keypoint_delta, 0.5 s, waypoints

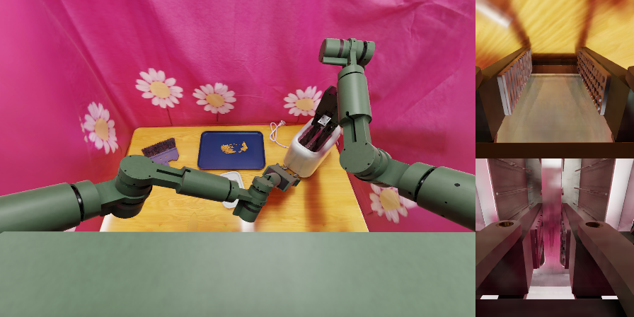R 325 614 488, 0 100 0, -73 0 68, 12. L 224 722 378, 46 74 49, -73 0 68, 43. Camera 745, 0 85 53, 100 0 0

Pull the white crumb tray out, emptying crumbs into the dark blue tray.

R500493500512501489488501511 L494496493497500503503500497
